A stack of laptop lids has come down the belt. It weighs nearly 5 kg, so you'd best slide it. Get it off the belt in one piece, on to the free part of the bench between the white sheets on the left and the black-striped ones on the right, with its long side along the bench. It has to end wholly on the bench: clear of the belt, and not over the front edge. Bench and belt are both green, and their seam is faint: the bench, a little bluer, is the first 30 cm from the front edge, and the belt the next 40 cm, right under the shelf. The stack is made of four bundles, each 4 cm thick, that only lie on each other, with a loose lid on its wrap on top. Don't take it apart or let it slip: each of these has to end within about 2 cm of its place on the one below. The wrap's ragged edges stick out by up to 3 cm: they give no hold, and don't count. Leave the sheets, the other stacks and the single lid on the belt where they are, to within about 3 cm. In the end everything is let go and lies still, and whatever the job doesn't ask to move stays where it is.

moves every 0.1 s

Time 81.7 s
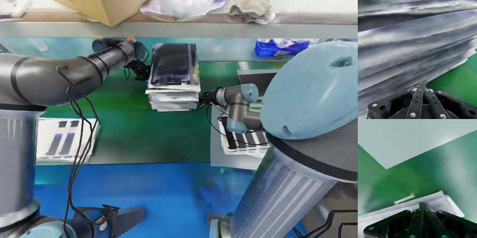C560 R526661368440569541444501417000 L466660400562570463448501415000

R479498493500502500500 L485502506
R476498492 L485502507499501499500
R474497492 L485503507
R473497492500502501500 L486503508
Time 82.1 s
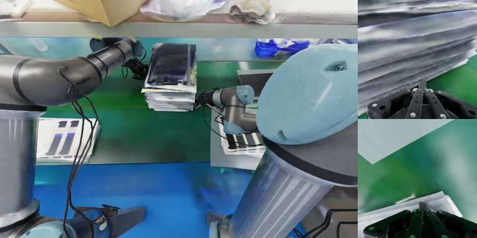C560 R521661367441569542443501418000 L462660401562569463448501415000

R472497493 L486503508
R473496493 L487502509
R473496495501502501500 L487502509499501500500
R474496496 L487502510
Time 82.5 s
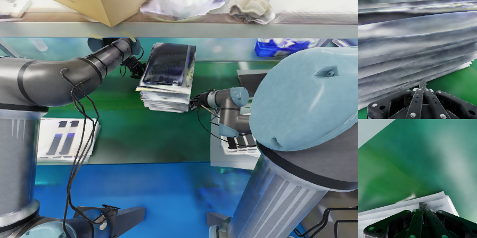C560 R515661365441569542441500419000 L459660404562569462447501415000

R473496496501502500500 L487502510
R473496496501502500500 L487502510499501500500
R474497496 L487502510
R474497497501502500500 L487502510499501499500
